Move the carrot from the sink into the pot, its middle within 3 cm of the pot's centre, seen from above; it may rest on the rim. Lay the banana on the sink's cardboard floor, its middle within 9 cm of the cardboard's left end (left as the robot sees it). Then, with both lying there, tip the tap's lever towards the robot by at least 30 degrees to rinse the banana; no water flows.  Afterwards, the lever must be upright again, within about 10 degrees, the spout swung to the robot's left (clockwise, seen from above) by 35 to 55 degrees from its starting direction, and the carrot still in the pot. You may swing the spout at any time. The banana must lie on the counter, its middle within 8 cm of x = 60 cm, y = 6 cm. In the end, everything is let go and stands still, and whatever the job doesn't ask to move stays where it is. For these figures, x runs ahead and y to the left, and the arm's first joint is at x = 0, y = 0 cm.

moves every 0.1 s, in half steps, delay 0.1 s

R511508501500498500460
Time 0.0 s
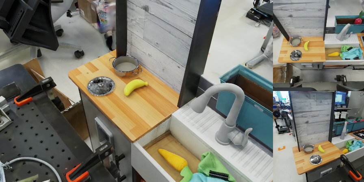C545 R462559342556569546563501422074

R519514503500498500460
R542532503502494499460
R561554504502490499474
R559562504499490502495
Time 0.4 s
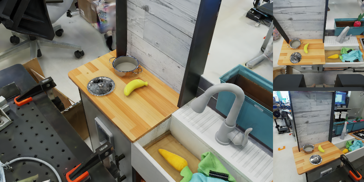C545 R464558342557567547563501422016

R558580507497486505500
R557586509497482505500
R564590505499482502500
R547578504497486503500
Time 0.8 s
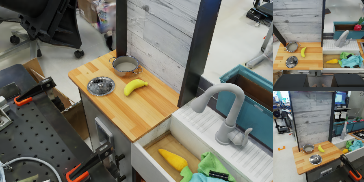C545 R477564342557565550565501424011

R547578504499484502500
R552576506499482502500
R563588501499482502500
R566596500499484504500
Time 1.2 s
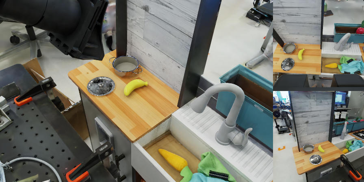C545 R486572343556564554569501427011

R568588504501482502500
R566572507502482499500
R571564507503482495500
R575558508504482493500
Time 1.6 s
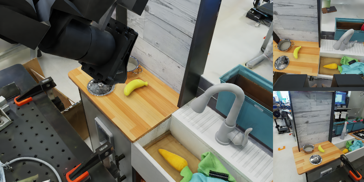C545 R496584343551565556573503431011

R568552506504484493500
R568558506503484495500
R569564504503484497500
R561562504504486499500
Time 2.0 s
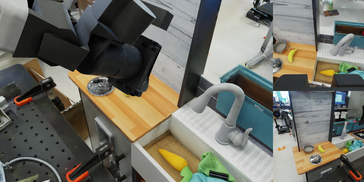C545 R505590343550563560576502435011

R560568500504486499500
R560572500502484499500
R554566502502486499500
R556570501502486499500
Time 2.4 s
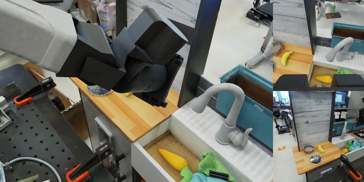C545 R517598344548560564580501440011

R556574499502486501500
R549568499502486501500
R550576494501486502500
R550582494501486504500
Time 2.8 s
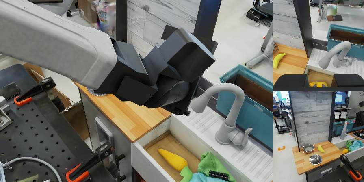C545 R528604345546557568583500444011

R538574496501488504500
R533586493500488508500
R533594491499486511500
R525582493499488511500
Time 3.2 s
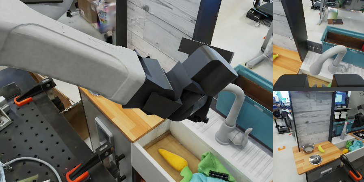C545 R538609346546554571585497447011

R509586495498494515500
R496590499497498519500
R497566519499506513500
R489546536501514512500
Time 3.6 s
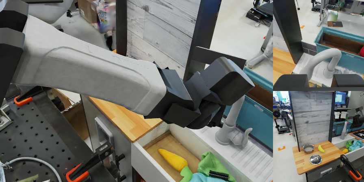C545 R545613347546552572586495449011

R482532548501526510500
R477526567500534508500
R477536573499538513500
R487526566501540510500
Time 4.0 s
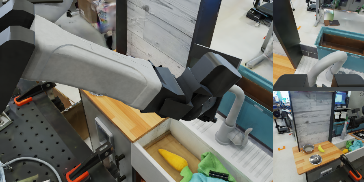C545 R544617354551553568581498441011

R503514541501534504500
R510522522499534504500
R512530513500532506500
R512536513498528507500
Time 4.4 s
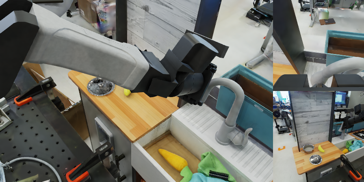C545 R542616364558553562573500432011

R511542511498526507500
R502554514496518509500
R495566512495516512500
R492570510495514512500
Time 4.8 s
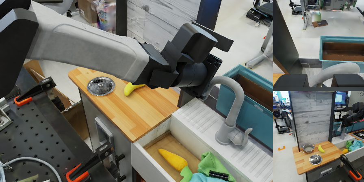C545 R546613366565551556566499425011

R492570510495516514500
R491572511494514514500
R490570509494512514500
R484570502494510514500
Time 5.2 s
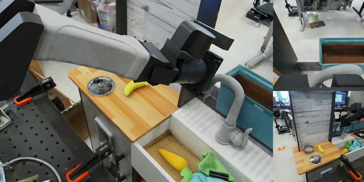C545 R547614369568550554562500422011

R481570497492508517500
R478572496492506517500
R478572496492504515500
R478572494492504515500
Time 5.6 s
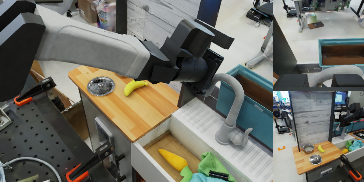C545 R548614369569550552561500420011

R478572496492504515500
R478566496492504515500
R482552495493502512500
R490526492496502507500
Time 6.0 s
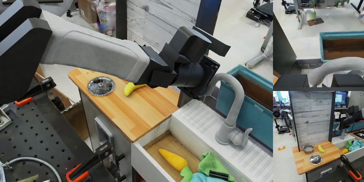C545 R547619370568553551560500420011

R498502494
R503490497
R504488499
R504490499
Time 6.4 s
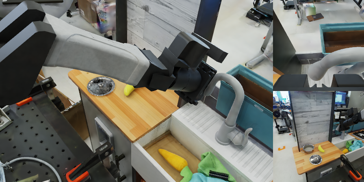C545 R545624369566557549559501419011

R504490499
R504490499
R502490499
R502490499
R502490499
R502490499
R502490499
R501490502
R501490502
R502490501
R504488501
R505486503
R503486503
R505468503505502495540
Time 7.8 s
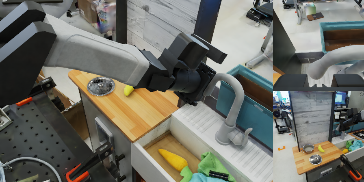C545 R544625369566558548559501419011

R506450500506506492540
R500450494508518492530
R496456487510528491508
R487478477511540495500
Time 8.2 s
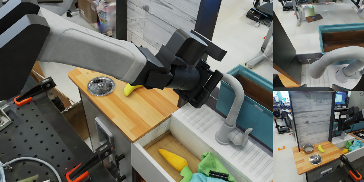C545 R543621367568556547556502417054

R479500475512546497500
R477516475512550499500
R477522475514552498500
R485532477514554498500
